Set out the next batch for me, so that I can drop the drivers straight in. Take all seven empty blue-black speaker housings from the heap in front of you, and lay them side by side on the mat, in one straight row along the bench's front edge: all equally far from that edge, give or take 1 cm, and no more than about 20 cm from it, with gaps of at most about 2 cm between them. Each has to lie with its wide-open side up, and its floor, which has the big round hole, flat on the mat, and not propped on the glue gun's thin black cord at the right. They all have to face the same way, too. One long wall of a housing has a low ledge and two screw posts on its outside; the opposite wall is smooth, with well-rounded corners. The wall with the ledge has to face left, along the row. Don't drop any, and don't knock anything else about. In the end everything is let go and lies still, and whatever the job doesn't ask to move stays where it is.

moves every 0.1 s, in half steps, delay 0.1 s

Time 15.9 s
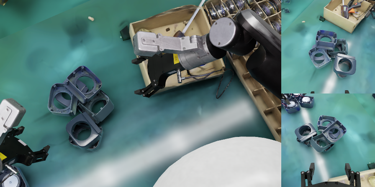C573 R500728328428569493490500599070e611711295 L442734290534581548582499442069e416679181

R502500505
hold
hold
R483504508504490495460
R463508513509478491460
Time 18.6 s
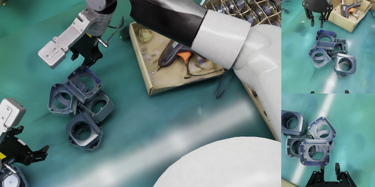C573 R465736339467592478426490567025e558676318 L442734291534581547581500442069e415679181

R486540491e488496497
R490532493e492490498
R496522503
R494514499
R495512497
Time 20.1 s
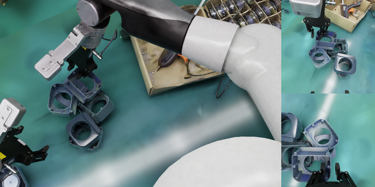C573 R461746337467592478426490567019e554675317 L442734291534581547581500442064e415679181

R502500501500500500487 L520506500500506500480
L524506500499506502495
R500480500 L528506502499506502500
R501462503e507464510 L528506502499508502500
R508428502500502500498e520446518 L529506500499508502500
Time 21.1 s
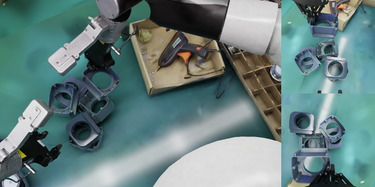C573 R477731334469593481431492572002e573665323 L452738290536584541575500434039e416683185

R636524478498514495498e631490497 L529506500499506502500
R636526478499516493498e628486485 L529506500499506502500
R637522480500516491498 L528506502500508500500
R635520477499514493498 L529506500498508499500
R635524477499514493498 L529506500497506501500
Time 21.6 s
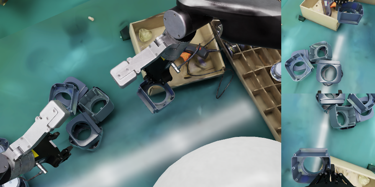C573 R511737328472595484440496580002e606664321 L458740290536585538571501430039e416685189

R636524478499516493498 L528506502499506502500
R636524478499516493498 L529504500500508500500
R636524478499516493498 L527506499499508502500e497498516
R618530478498514495498 L524506500499506502500
R602538481500512496498 L522504501499506502500
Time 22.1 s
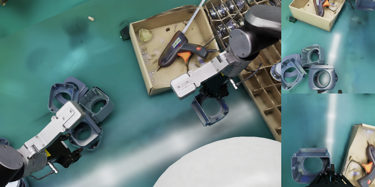C573 R542742323476596487450499587002e631662307 L464742289537586534568500426039e416687192

R559546488499508497498 L517502501
R523550493 L517500501
R505530494 L510500502
R501510494 L505500503
hold
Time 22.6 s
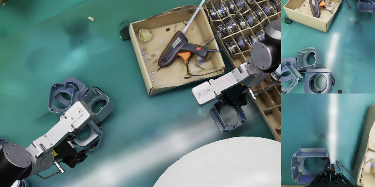C573 R555752320477597488456501590002e639662298 L467743289537587533566500425039e416688194

hold
R498510499 L508512506
R497522496 L513526510
R498530495501502498498 L517534510
R498534495 L516534512
R500530496 L515528509
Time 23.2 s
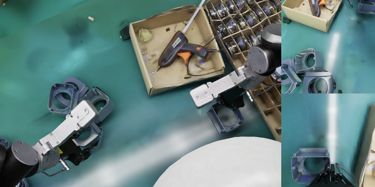C573 R554756320477597489456500590002e638663299 L469748292537587533566501425039e418691196

R500524496 L513522506
R499518497 L509516504
R499514497 L507512503
R499512497 L505510504
R499510497 L505510504
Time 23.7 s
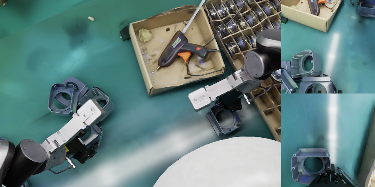C573 R555761320478597489456500590002e637664301 L472752293537587533566501425039e419694198

R499508497 L504508502
R499508497 L504506502e497494507
R499506497 L502504501e495492506
hold
hold
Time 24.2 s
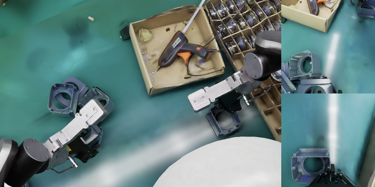C573 R555763320478597489456500590002e636665301 L473754294537587533566501424039e419694199

hold
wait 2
R500500500500500500523 L500500500498500499462
R500500500500500500523 L500500500498502499462
R500500500500500500517 L502500501500502500475
L502500501500500500481
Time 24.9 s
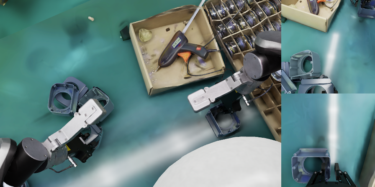C573 R554763320478597489456500590021e636665301 L472754294538587532565500424020e419693200

L502500501500500500481
L503500499500500500481
hold
R504482502
R507466503
R510438511500500504500 L497484496
R512420512499500506500 L492466494
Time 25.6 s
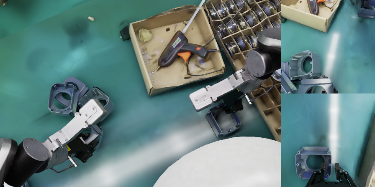C573 R555758320477597487456501590024e638664300 L472753294538587533565500424020e418693199

R480416506489504524500 L486434493504500497490
R448420498479504541500 L485414491504500495490
R442432497477504544500 L503408493515502478490
R438440495476504546500 L527408495525504461490
R437446493473504547500 L533430491527502455490
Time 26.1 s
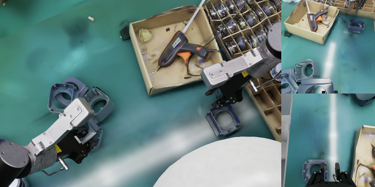C573 R545738318449582472456503590024e642661295 L474734292550578538563497423020e416687193

R438448491474502545500 L539444492529504452490
R437450488474502545500 L544452492527504451490
R435450487473502545500 L543454494527502451490
R436452486473502545500 L545452493527504451490e514512475
R435452483473500547500 L545452493527504451490e519530487
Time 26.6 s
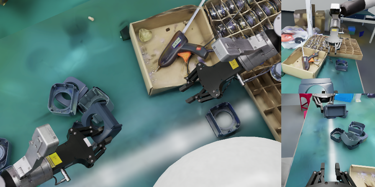C573 R529724315422547459456505590024e639663298 L485718290577539551558492419020e419686180

R435452483472500546500e468546527 L550450492528506449490
R434452480473500545500e463554527 L551448495529506447490
R441460479474500541500 L544452496525504452490
R448464480477500535500 L539458496522504457490
R460472486483500527500 L530468497517504468490
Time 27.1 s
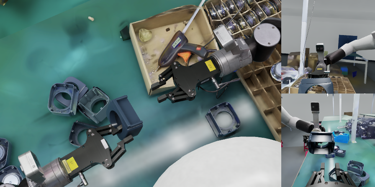C573 R512709312411499455455508589024e631673306 L497704289585487550549491414020e427699179

R470480488488498521500 L523476498511502476490
R485490495493498510500 L512488499506500487490
R495498496 L504498500
hold
hold
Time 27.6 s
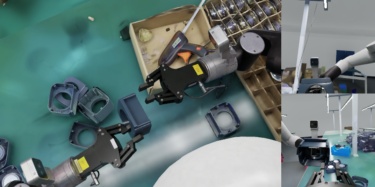C573 R505704310412481456454509588024e625679308 L502699289582468547546490412020e433707181

hold
R490498493
R477494487499498497500
R467492480
R463488480
R469490481
R475494484
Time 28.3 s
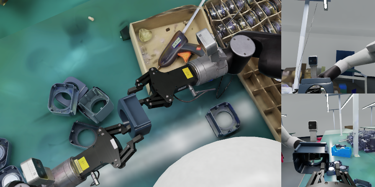C573 R498703307412482456453511588024e622680310 L502699289582468547546490412020e433707181

R483496490
R489496490
R495498496
hold
hold
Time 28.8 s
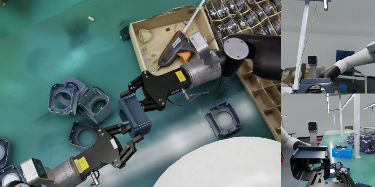C573 R495702305412481455453510588024e621681311 L502699289582468547546490412020e433707182

hold
R498500499499500497475
R498500499499500497475
R500500500500500500487
hold
hold
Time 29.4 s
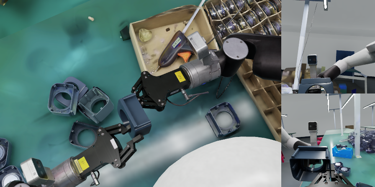C573 R495702305412482455453511588002e621681311 L502699289582468547546490412020e433707182

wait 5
L500500500500500500519
L500500500500500500519
L500500500500500500515
hold
hold
hold
